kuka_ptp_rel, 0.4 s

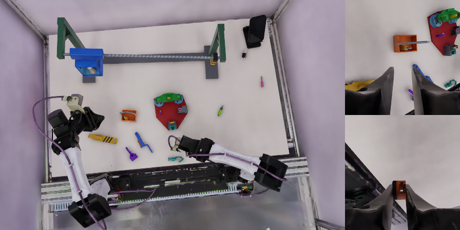R joints 61 81 49 -56 8 -12, 118 -154 65, 13 -5 -99, 95 -28 14, 18. L joints 20 69 55 -40 42 7, 290 294 186, 63 -48 -61, -19 -86 48, 25. Camera 40 21 1391, 19 -3 -98, -10 -99 1

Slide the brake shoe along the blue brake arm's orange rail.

R: PTP_REL {A1 1.02, A2 -9.78, A3 -7.40, A4 7.92, A5 6.76, A6 8.65}
R: GRIP(0.0)
L: GRIP(25.2)
